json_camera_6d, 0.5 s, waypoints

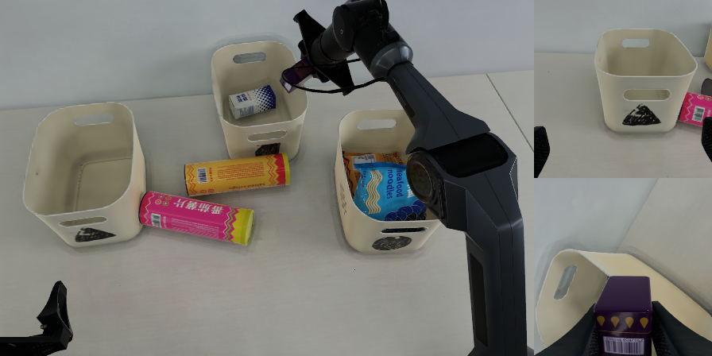R 90 -222 797, -19 -2 98, 57 81 12, 34. L -331 162 543, -13 -61 78, 98 -17 3, 105. Camera 728, 0 -57 -82
{"right": {"position": [0.090, -0.222, 0.797], "rotation": [0.799, -0.585, 0.140, 0.572, 0.811, 0.123], "gripper": 0.034}, "left": {"position": [-0.331, 0.162, 0.543], "rotation": [-0.115, -0.774, -0.622, 0.984, -0.174, 0.034], "gripper": 0.105}}

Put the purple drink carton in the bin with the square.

{"right": {"position": [-0.002, -0.216, 0.819], "rotation": [0.717, -0.690, 0.096, 0.656, 0.715, 0.243], "gripper": 0.000}, "left": {"position": [-0.331, 0.162, 0.543], "rotation": [-0.116, -0.774, -0.623, 0.984, -0.174, 0.034], "gripper": 0.105}}
